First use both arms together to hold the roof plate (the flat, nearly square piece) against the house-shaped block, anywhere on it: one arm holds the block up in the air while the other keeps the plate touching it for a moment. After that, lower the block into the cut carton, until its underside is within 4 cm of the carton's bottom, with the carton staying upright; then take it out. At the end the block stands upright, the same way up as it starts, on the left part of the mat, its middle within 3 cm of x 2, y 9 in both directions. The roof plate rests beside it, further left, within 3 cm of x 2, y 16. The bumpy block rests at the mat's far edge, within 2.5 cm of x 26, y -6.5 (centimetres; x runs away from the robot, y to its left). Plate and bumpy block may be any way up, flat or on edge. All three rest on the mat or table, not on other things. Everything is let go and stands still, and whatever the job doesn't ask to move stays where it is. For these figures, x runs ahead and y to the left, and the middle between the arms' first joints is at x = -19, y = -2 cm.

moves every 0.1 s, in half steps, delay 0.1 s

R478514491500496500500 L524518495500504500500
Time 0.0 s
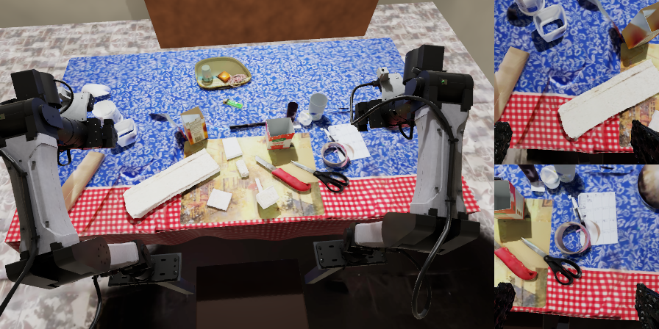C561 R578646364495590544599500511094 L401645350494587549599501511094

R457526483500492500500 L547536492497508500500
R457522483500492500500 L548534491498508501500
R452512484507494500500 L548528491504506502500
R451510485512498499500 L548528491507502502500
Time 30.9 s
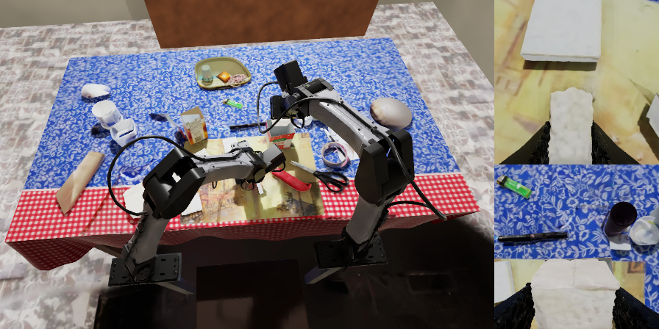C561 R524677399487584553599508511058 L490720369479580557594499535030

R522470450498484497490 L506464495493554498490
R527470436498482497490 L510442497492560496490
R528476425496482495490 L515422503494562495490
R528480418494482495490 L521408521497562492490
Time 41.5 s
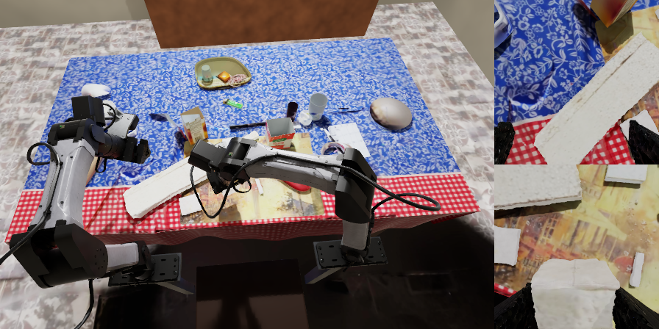C561 R478689342485594532590500544058 L409674357510590543599497484090

R440512504504506505490 L447440460509484505500
R445510504504506505490 L456442466512486506500
R453524501 L474446472512490506500
R458536502504506502490 L498452481512498506500
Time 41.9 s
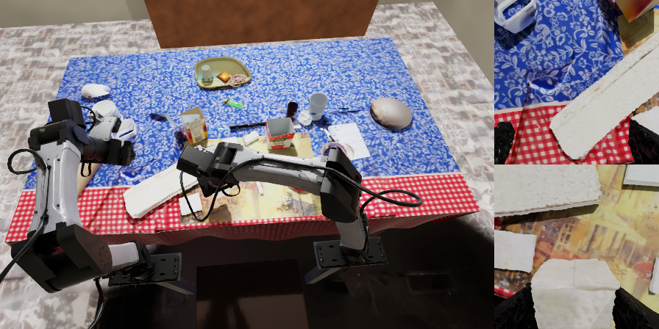C561 R472691340485593532591500542058 L402672354506590543600497492090

R462550506502504503490 L503454488512500506500
R465560510504504505490 L503454490514500505500
R470562513503502508490 L503454490515500506500
R477568513504502505490 L503454490515500506500
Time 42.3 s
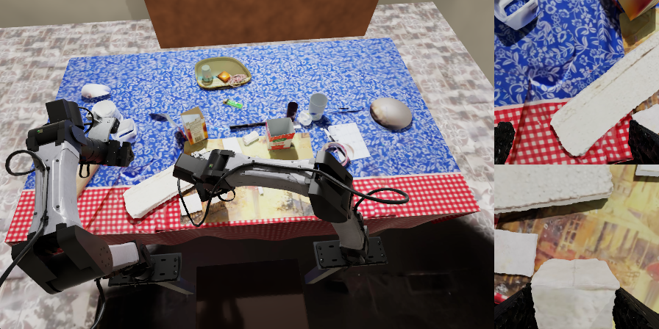C561 R470698340486594532591499541058 L402672353507590542600497491090

R477562513504502505490 L504454492515502506500
R474554512505502506490 L503454490515500506500
R477536513505502506490 L503454490514500505500
R479524511505502506490 L503454490514500505500
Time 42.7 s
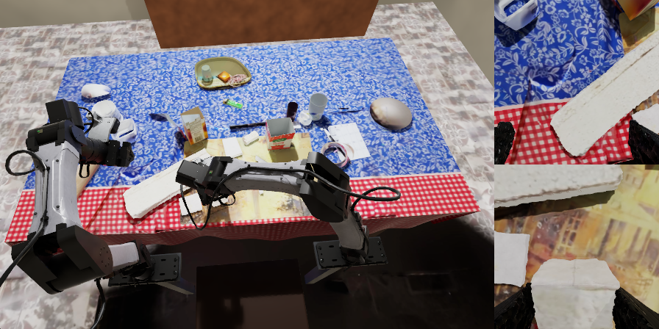C561 R470705340486594533591499541058 L402672353507590542600497491090

R480516510504500505531 L504454492514500505500
R485516509502500503531 L504454492515500506500
R486518508502500503520 L504454492515500506500
R486518508 L503454490515500506500
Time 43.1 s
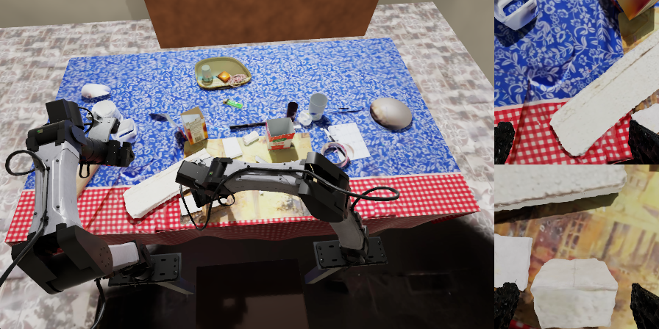C561 R469705340485593533591500541087 L402672353507590542600496491090

R486518508 L501454492515500506500
R486516508 L501454492515500506500
R490494503 L504454492515500506500
R493474498 L504454492515500506500
R500446490 L504454492515500506500
R505416486 L501454492515500506500
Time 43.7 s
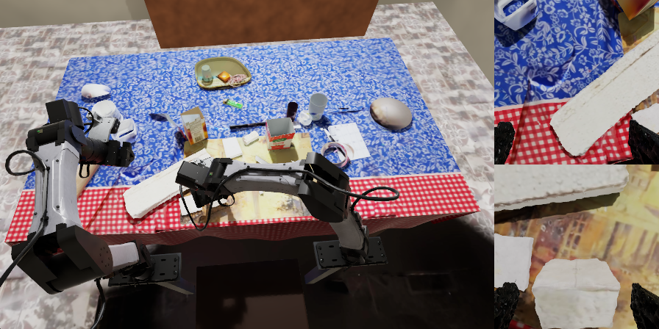C561 R469705339485593533591500541087 L402672353507590542600497491090

R506398488 L501454492515500506500
R524388492504502505500 L501458492512500506500
R544392494504502505500 L502468493508500504500
R556406494 L502472493508500504500
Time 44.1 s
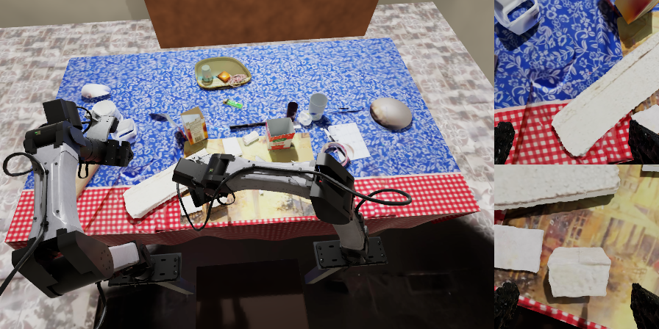C561 R471693337484593533591501541087 L402670353506589545600498491090

R563418500503502500506 L502472493508500504500
R566438504502502499506 L501472494508498504500
R568456506 L501472494508498504500
R563468510 L501474494508498504500
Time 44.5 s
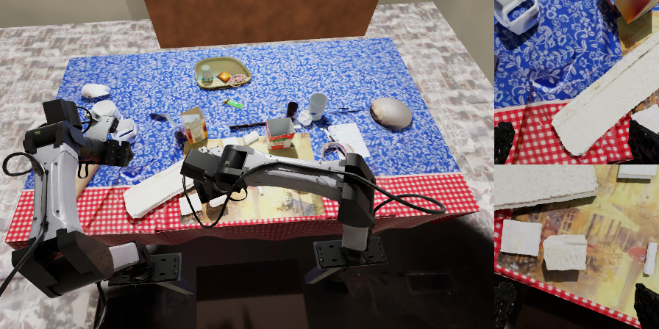C561 R478682335482592534591503541093 L402670353506589545600498491090

R549474511 L500474493508498504500
R539476508 L500472493508498504500
R532480506 L500474493508498504500
R530480507 L501472494508498504500
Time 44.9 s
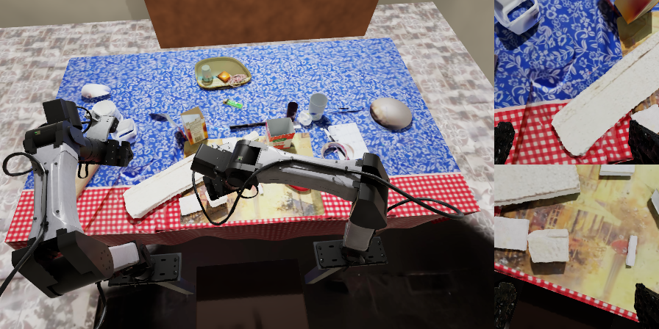C561 R484679336483593534592502540093 L402670353506589545600498491090

R530480507 L500474493508498504500
R529480508 L500472493508498504500
R528480506 L500472493508498504500
R526480505 L501472494508498504500
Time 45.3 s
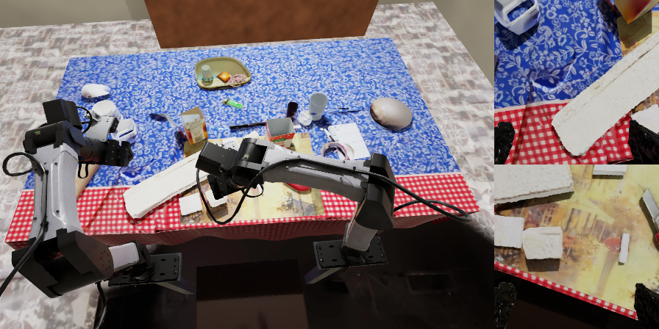C561 R487677336483593534592502540093 L402670353506589545600498491090

R521484504 L501472494508498504500
R516488505 L500474493508498504500
R512490506 L500472493508498504500
R512492506 L500472493508498504500
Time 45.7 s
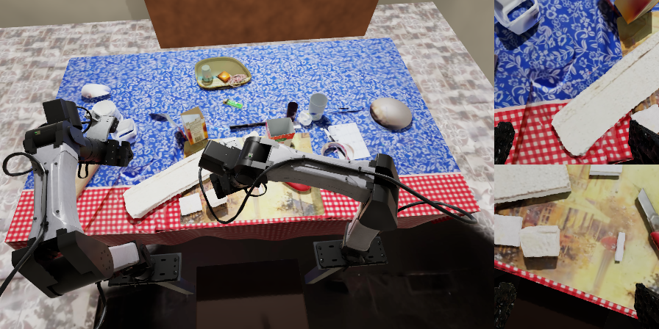C561 R488677336484593534592502540093 L402670353506589545600498491090

R512492506 L500472493508498504500
R512492506 L501472494508498504500
R510490507 L501472494508498504500
R509490505 L499476496508498504500
R508490504 L498480494507498502500
R506492501 L498482494505498504500
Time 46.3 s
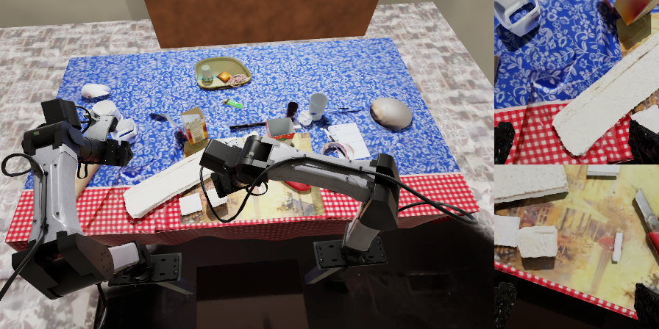C561 R488676337484593534592501540093 L402669353506589546600498490090

R506492501 L499482496505498504500
R506492501 L502482496
R506492501 L499482496505498504500
R506492501 L499482496505498504500
R506492501 L499482496505498504500
R504492502 L499482496505498504500
R504494502 L499482496505498504500
R504496502 L499482496505498504500
R502496503 L499484496
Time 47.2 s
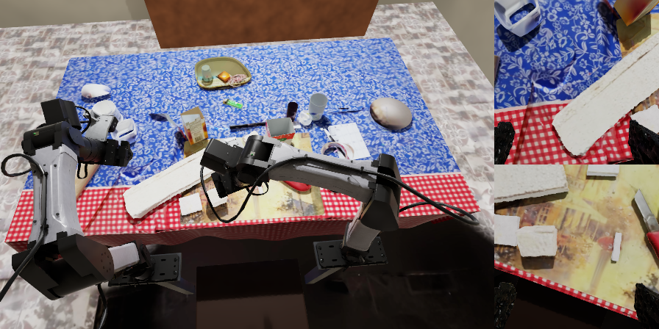C561 R489676337484593534591501540093 L402668352505588547600499490090

R503496500 L498488497
R503496500 L499496498
R503496500
R503496500
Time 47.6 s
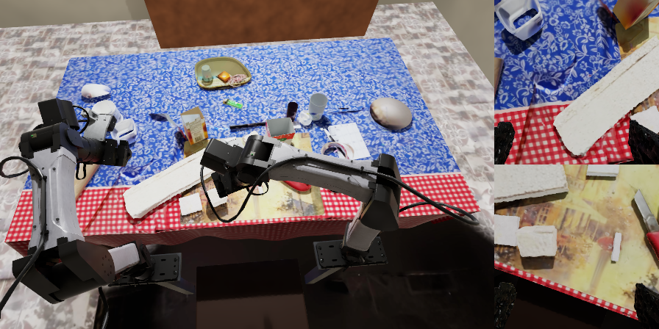C561 R489676337484593534591501540093 L402666352505588548600500490090

R503496500
R501496502
hold
hold
hold
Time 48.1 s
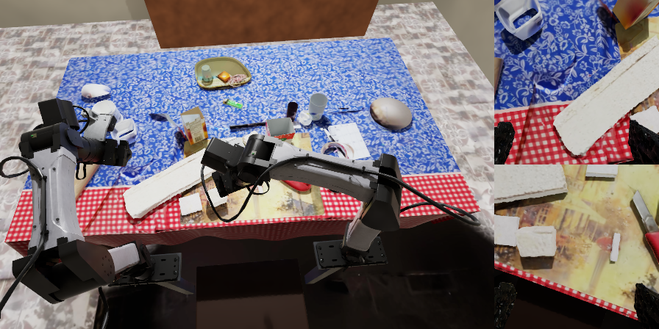C561 R489675337484593534591501541093 L402666352505588548600500491090

hold
R474516502500498500500
R450530508500496500500
R427546511500494500500
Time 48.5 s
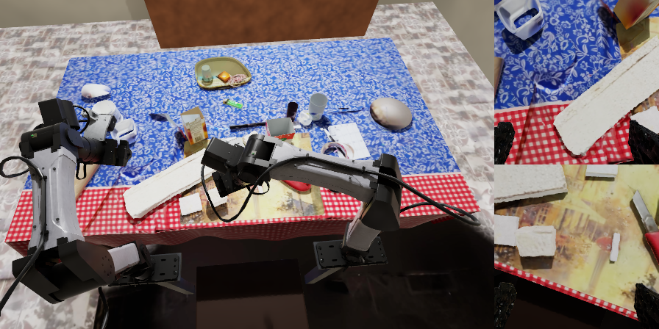C561 R489676337484593534591500541093 L402666352504588548600500491090

R407560514501494502500
R404554513502494506500
R399552512505492509500
R396550512504492512500
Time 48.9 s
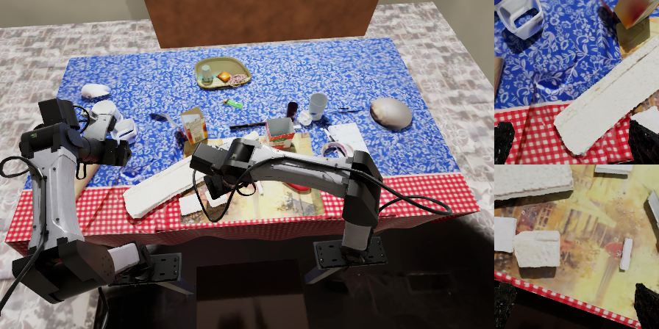C561 R481685339488594533591497542093 L402666352504588548600500491090

R406546509504492512500
R425556507505494509500
R442556504503496510500
R451552502503498510500
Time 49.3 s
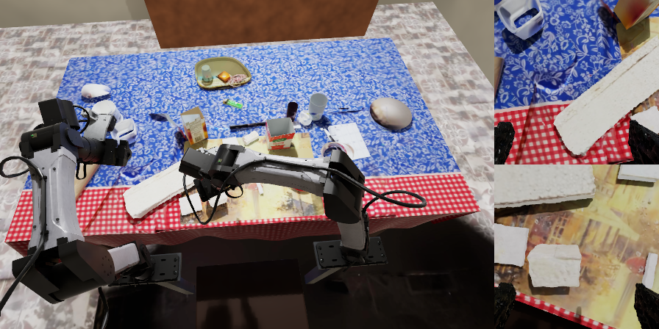C561 R474691340485593534590498544093 L402666352504588548600500491090

R464562500502498506500
R469564499
R470564498
R470556498
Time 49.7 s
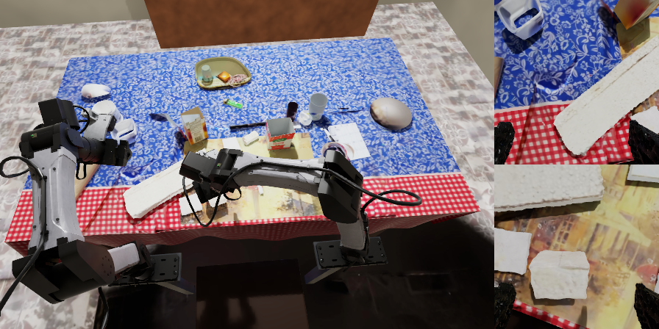C561 R473696341484593534590499544093 L402666352504588548600500491090

R473552498
R475550497
R476550495
R476550495
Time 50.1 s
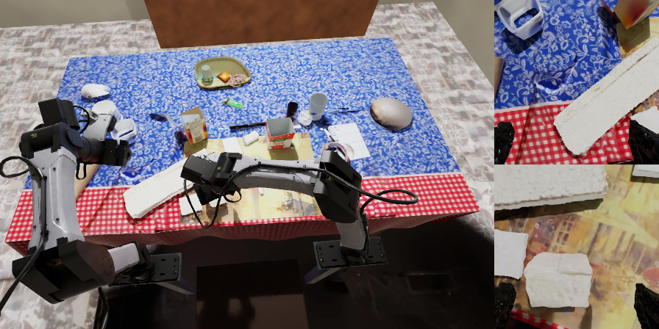C561 R473699341484593534590500544093 L402666352504588548600500491090

R476546495
R476542495
R476536495
R476534495
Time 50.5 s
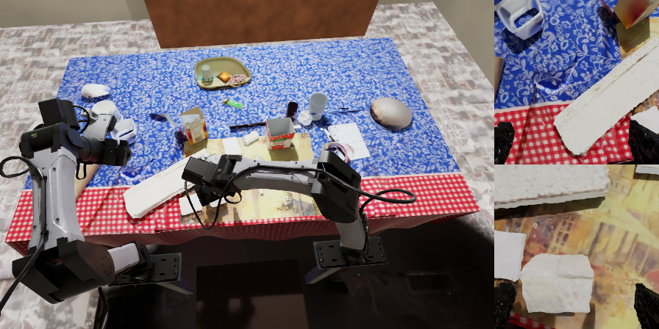C561 R472701341483592534590500544093 L402666352504588548600500491090

R479534496
R479534496
R481534495
R481534495
R481534495
R481534495
R481534495
R484530495
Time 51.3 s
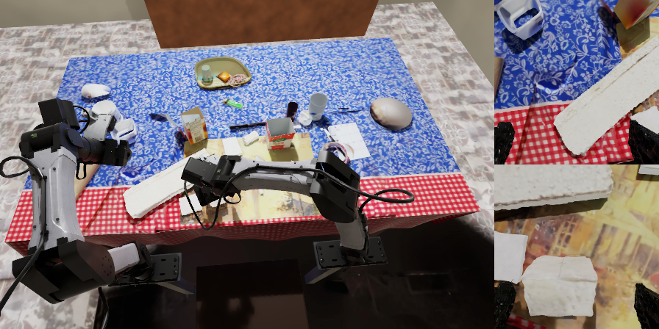C561 R471703341483592534590500544093 L402666352504588548600500491090

R488516497
R492504499
R496498501
R496498501
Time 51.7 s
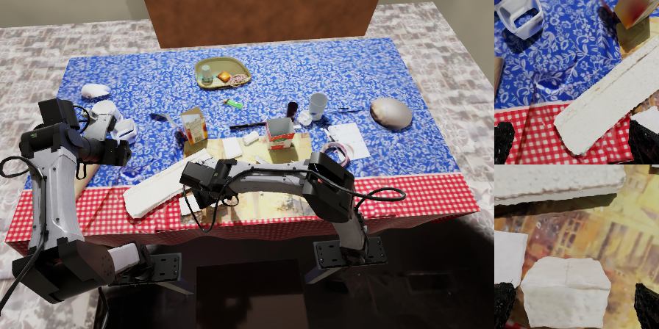C561 R470705340483592534589500545093 L402666352504588548600500491090

hold
hold
R497498500500500500494
R497498500500500500494
R497498500500500500489
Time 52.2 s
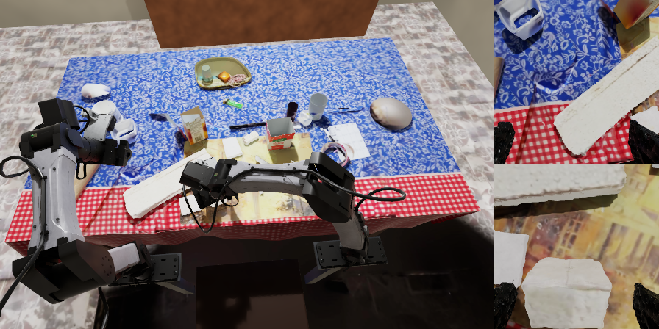C561 R470705340483592534589500545086 L402666352504588548600500491090

R497498500500500500489
R497498500500500500489
R497498500500500500489
R497498500500500500489
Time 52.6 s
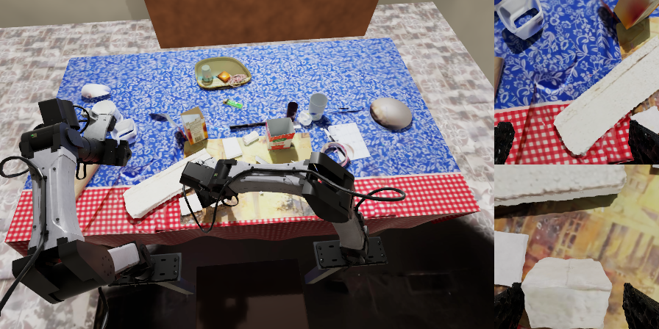C561 R470706340483592534589500545069 L402666352504588548600500491090

R497496500498500501489
R498496501500500503489
R498494501500500503489
R498494501500500503489
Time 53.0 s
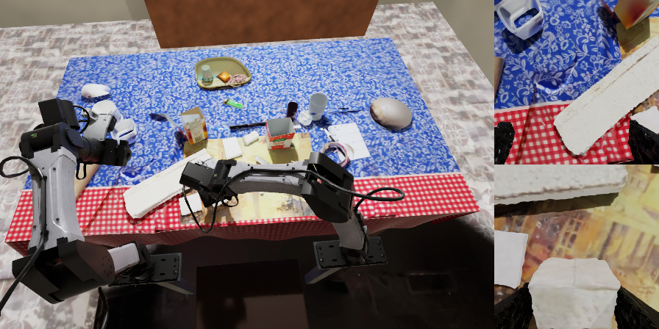C561 R470706340483593534589500545058 L402666352504588548600500491090

R498494501500500503489
R498494501500500503494
R498494501500500503494
R493480500500500503494
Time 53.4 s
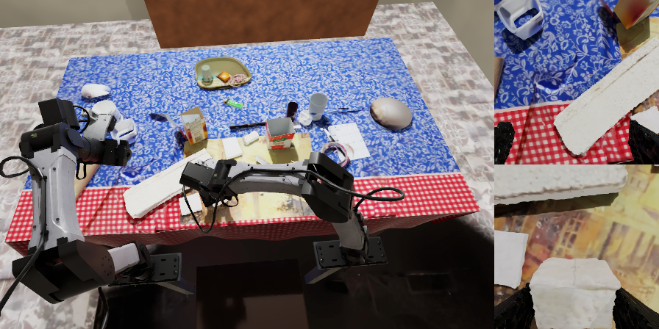C561 R470706340483593534589500545058 L402666352504588548600500491090

R488466501501500502504
R481468502
R480482500
R490504497498500494500
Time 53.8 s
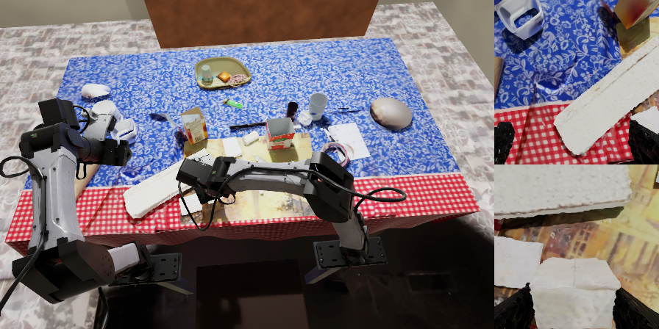C561 R465700341478591535589504545058 L402666352504588548600500491090

R498518494497500490500
R506520495497502490500
R506516495498502491500
R509518495498502494500
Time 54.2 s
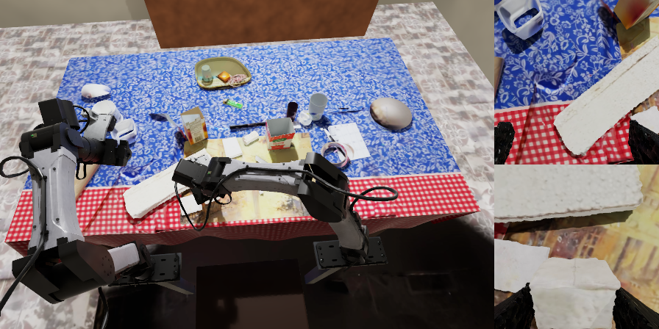C561 R464703341480592535589502546058 L402666352504588548600500491090

R509516495498502494500
R509514495498502494500
R509514495498502494500
R512514496498502494500
R512514496498502494500
R511514494498502494500
R511514494498502494500
R511512494498502494500
R512514496498502494500
R512514496498502494500
R511514494498502494500
R511514494498502494500
R512514496498502494500
R512514496498502494500
R510512497498502494500
R511514494498502494500
R512514496498502494500
R512514496498502494500
R512514496498502494500
R512514496498502494500
R510514497498502494500
R509512495498502494500
R509512495498502494500
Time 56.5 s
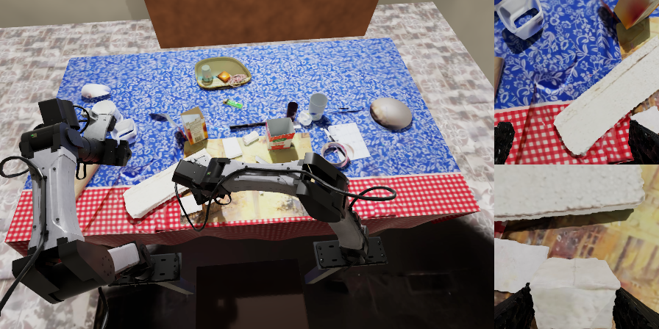C561 R464704341480592534589502546058 L402666352504588548600500491090

R509510495
R509506495
R509506495
R510506497
R509508495
R510510497
R510510497
R510512497
R510512497499502496533
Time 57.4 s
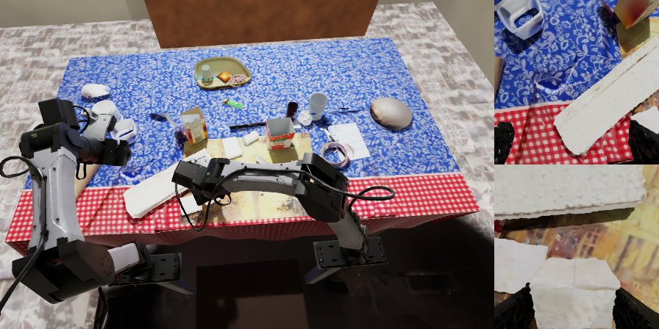C561 R464704341480592534589502546065 L402666352504588548600500491090

R510512497499502496533
R510512497499502496519
R510510497
R509510498
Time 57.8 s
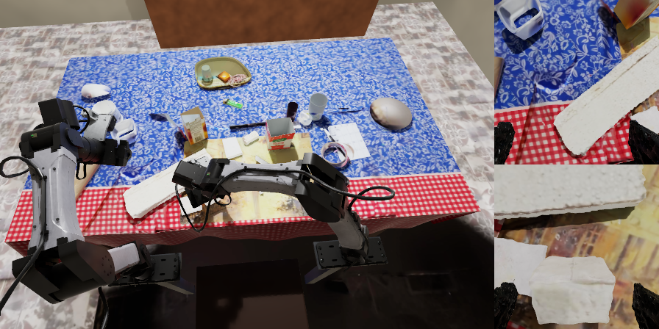C561 R465705341481592534589501546090 L402666352504588548600500491090

R508508497
R508478491500498497500
R510450487502496499500
R527406482504492499500
R537362479505490504500
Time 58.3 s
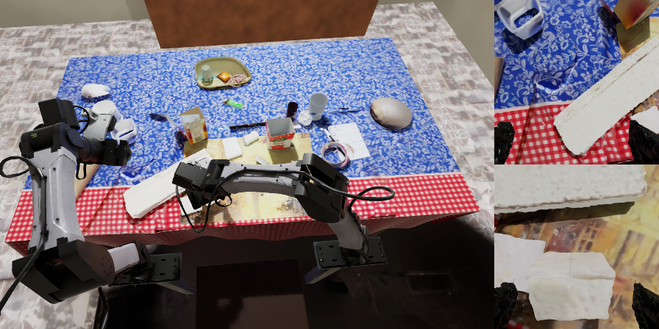C561 R466705339484593533588499547090 L402666352504588548600500491090

R567338486509490508500
R556360494509492511500
R586384497508490507500
R583436499505492496500
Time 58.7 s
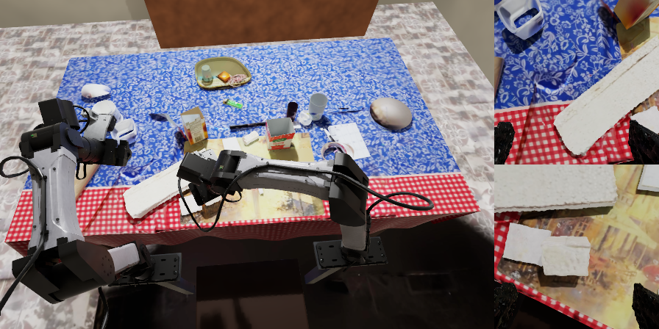C561 R474684336476590535586504551090 L402666352504588548600500491090

R578464500504492492500
R554466504504494495500
R541468504504494499500
R536466505
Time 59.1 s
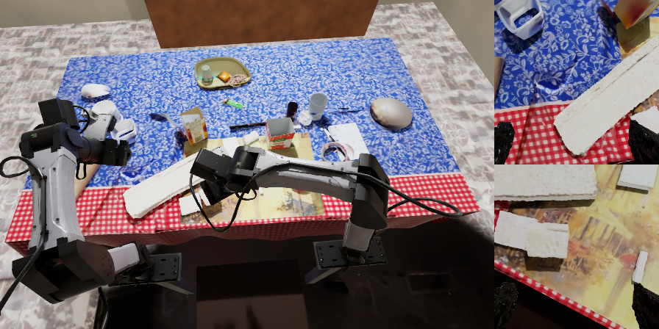C561 R480683336478591535585500553090 L402666352504588548600500491090

R536464505
R535462506
R535464503
R531468504
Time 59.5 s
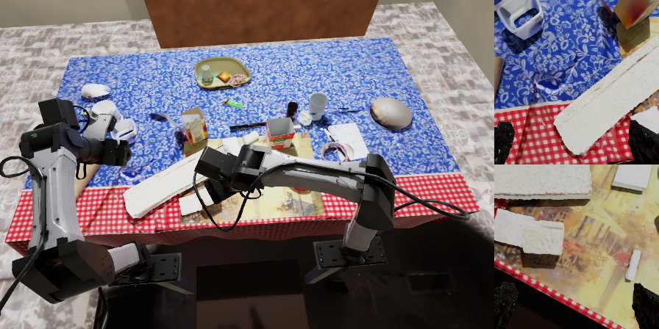C561 R482681336477591536585500553090 L402666352504588548600500491090

R527472502
R522476503
R520476503
R520476503
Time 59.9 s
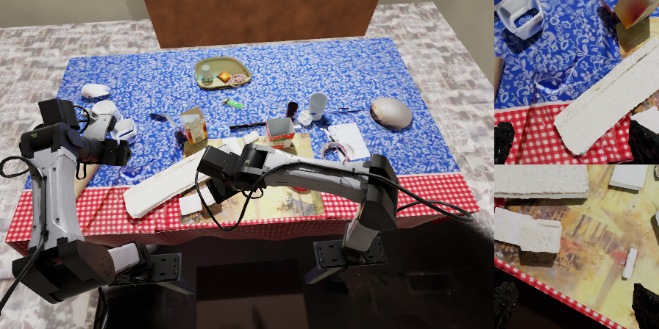C561 R483681336478591535585500553090 L402666352504588548600500491090

R520474503
R520476503
R520476503
R520474503
R520474503
R520474503
R520474503
R520474503
R517478502
R511488501
R506500501
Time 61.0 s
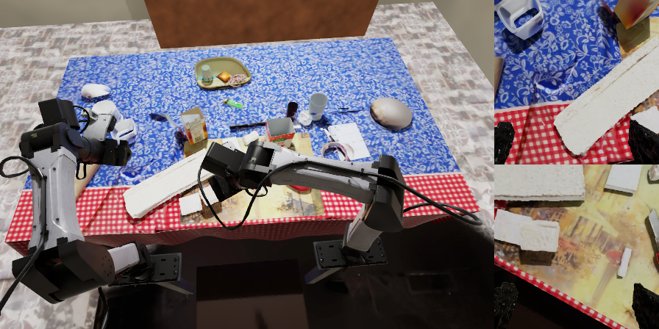C561 R485677337476590536584501554090 L402666352504588548600500491090

R502506499
R500504500
hold
hold
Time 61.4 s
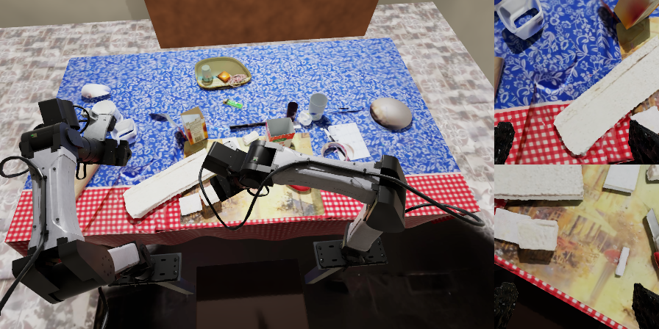C561 R486677336477590536584500554090 L402666352504588548600500491090

hold
hold
hold
hold
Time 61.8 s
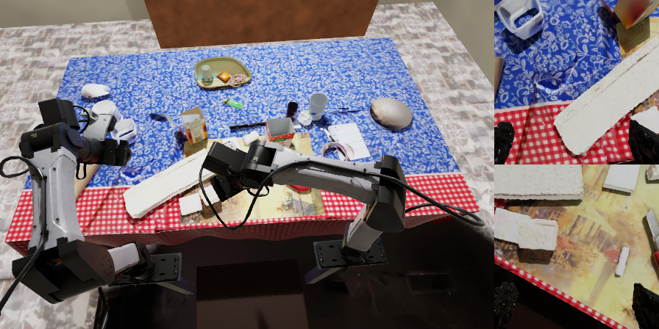C561 R486677336477590536584500554090 L402666352504588548600500491090

hold
hold
hold
hold
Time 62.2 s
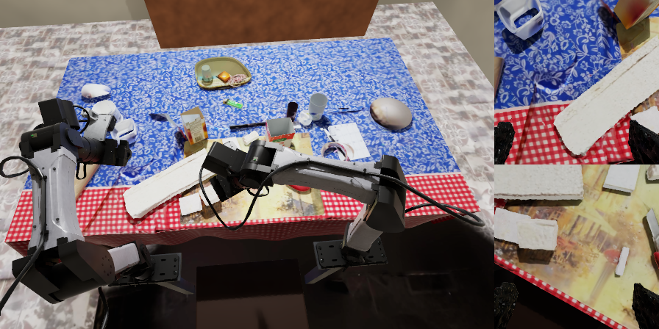C561 R486677336477590536584500554090 L402666352504588548600500491090

hold
hold
hold
hold
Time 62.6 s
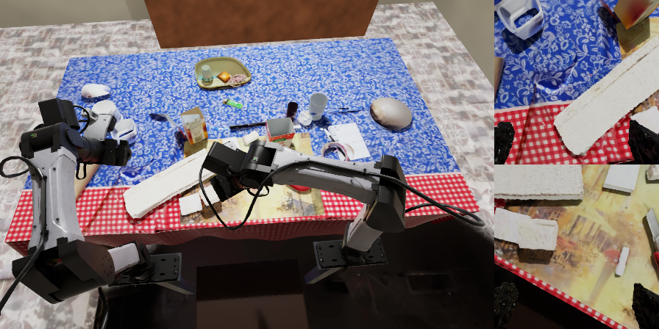C561 R486677336477590536584500554090 L402666352504588548600500491090

done
